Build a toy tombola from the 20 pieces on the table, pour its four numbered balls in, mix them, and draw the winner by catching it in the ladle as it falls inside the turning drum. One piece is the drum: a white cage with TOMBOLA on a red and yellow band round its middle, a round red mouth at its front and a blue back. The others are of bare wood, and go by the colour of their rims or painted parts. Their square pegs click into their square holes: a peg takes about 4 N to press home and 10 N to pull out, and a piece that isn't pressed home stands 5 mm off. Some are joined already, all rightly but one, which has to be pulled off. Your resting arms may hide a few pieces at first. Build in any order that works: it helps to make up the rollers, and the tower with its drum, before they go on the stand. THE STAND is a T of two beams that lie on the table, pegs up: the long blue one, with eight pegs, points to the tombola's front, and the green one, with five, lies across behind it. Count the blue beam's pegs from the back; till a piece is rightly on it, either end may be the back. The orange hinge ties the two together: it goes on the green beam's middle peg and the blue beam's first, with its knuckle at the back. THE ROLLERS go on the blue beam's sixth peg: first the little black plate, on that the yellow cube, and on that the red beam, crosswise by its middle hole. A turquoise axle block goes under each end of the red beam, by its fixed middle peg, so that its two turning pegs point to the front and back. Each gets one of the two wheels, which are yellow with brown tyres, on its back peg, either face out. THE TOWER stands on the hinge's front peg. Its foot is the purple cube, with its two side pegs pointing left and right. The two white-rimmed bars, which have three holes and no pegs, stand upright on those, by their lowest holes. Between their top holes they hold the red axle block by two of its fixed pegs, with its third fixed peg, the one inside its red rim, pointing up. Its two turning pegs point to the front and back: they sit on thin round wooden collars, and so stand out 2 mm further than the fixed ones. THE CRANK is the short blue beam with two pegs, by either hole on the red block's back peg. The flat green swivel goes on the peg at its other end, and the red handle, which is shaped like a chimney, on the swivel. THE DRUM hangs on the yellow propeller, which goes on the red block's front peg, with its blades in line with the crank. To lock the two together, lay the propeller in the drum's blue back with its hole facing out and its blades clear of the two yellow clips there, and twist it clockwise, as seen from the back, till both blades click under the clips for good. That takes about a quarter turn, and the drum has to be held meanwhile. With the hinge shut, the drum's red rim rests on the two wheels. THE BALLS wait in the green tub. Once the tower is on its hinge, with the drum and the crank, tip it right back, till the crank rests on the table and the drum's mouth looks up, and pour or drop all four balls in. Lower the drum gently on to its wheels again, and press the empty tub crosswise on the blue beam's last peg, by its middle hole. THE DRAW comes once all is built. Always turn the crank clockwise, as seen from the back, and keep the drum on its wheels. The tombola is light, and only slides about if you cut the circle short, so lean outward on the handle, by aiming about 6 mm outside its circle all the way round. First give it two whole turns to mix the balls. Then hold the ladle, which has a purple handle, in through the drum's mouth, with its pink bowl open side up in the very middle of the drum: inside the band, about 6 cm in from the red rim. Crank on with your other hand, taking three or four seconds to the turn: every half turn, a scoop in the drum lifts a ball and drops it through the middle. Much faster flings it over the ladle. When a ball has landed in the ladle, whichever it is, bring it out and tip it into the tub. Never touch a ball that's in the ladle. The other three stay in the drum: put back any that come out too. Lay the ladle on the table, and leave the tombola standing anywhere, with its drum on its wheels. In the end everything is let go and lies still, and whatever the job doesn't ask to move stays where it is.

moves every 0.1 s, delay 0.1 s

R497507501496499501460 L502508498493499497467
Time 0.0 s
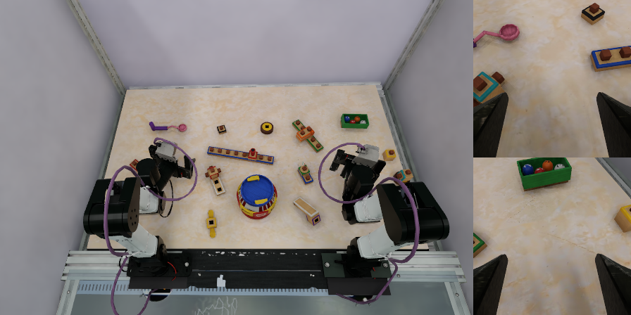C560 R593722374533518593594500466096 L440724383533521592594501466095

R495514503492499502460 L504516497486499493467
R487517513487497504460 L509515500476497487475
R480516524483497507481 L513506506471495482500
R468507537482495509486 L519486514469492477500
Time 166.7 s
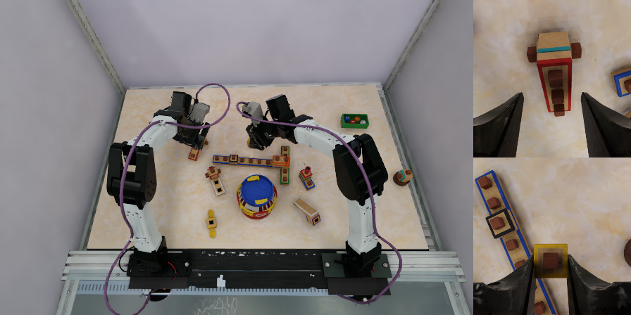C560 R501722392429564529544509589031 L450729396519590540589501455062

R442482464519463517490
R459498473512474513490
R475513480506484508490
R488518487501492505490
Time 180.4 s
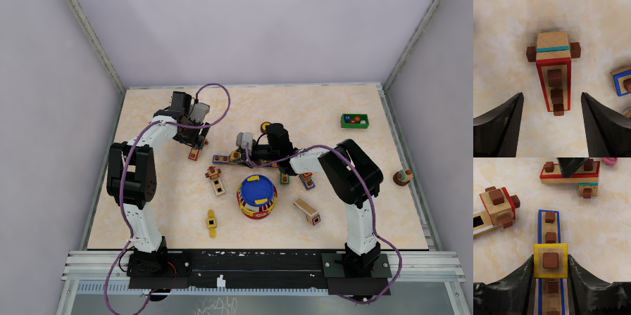C560 R486725379407530519513479597031 L450728396520590540589500455062

R499503504502501501490
R498503506
R498503508503501501490
R499504508
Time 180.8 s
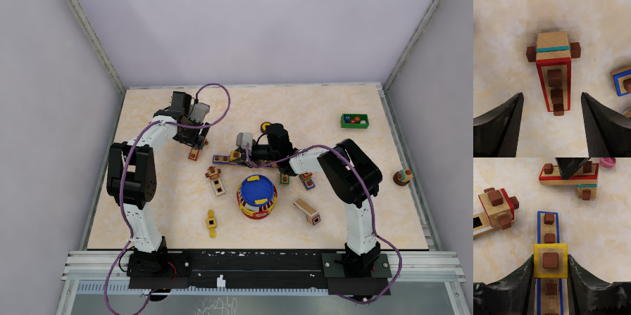C560 R486725379406529519513477597031 L450728396520590540589500455062

R499505507501502499490
R499503504499501499490
R499502502
R499502502
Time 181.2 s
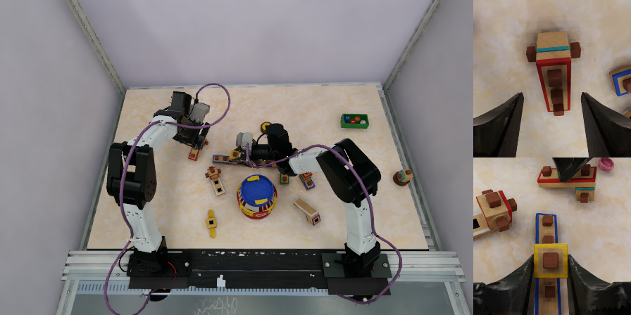C560 R485725380406528519513476596031 L450728396520590540589500455062

R500502502
R500502502
R500502503
R500502502
R500502503
R500502502
R500502502
R500502501
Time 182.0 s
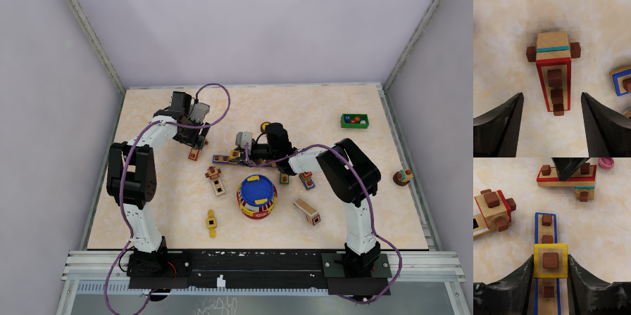C560 R485725380406529519513477596031 L450728396520590540589500455062

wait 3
R502504500498500498490
R504508499496501497490
R505513496492501493490
R506517493489500491490
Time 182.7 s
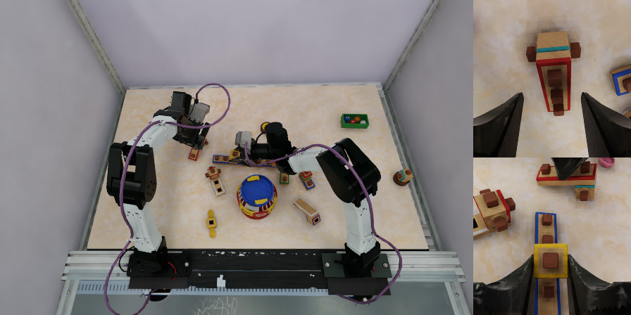C560 R485726381407530519513478597031 L450728396520590540589500455062

R507520491485500487490
R509523489482500485490
R509524487480500483490
R510526486480500482490
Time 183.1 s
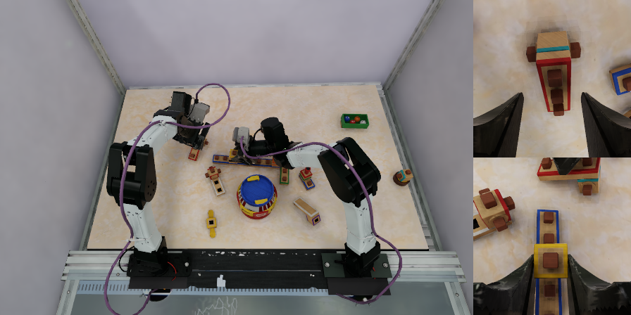C560 R485726381409538516512487598031 L450728396520590540589500455062

R510526486481500483490
R510526486483500484490
R511531486485500485490
R512536485486500486490
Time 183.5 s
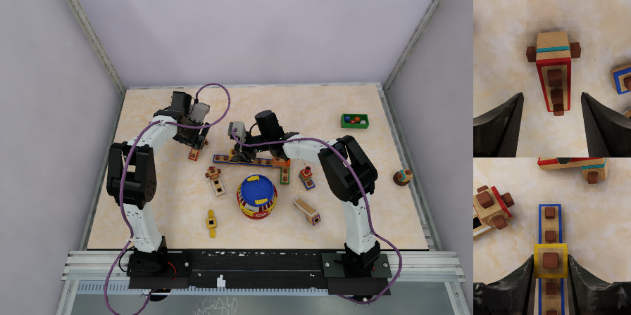C560 R485727382413548512512498599031 L450728396520590540589500455062

R514542483487500486490
R517547481488501486490
R517544480489501487490
R517544480489501488490
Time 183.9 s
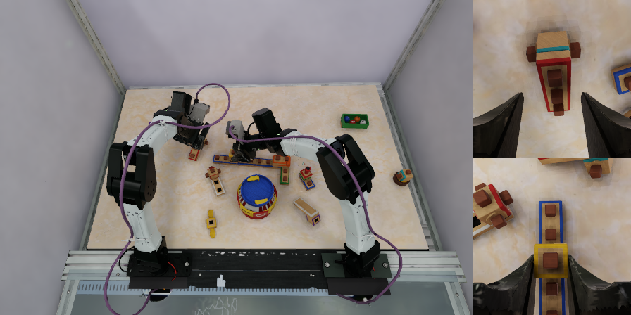C560 R485728382415552510512501599031 L450728396520590540589500455062

R517543480489501488490
R517543481489501488490
R510527487494500493490
R503510493498499497490
R500503495500498499490
R498497497501498501490
R499498497
R499498497
R499498497
R499498497
R499498497
R499498497
R499498497
R499498497
R499498498
R499498497
R499498498
R499499498
R499499498
R500499499500499500514
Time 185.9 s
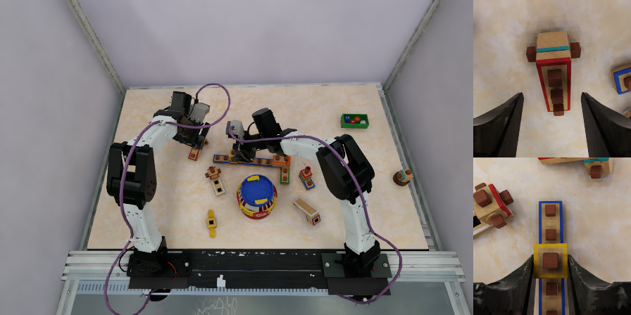C560 R485728382415552510512501599031 L450728396520590540589500455062

R500499500500500500514
R500499500500500500513
R500499501
R503498500
